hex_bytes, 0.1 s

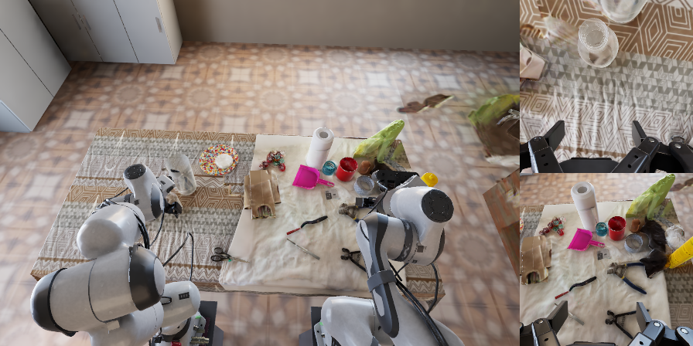R 382 844 429, 2 88 47, 100 2 -7, 88. L -379 1088 486, 2 100 1, 100 -2 8, 88. Camera 1229, 1 84 54, 100 -1 0

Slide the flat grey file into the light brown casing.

8008008008008008000008027D87F880080080000E
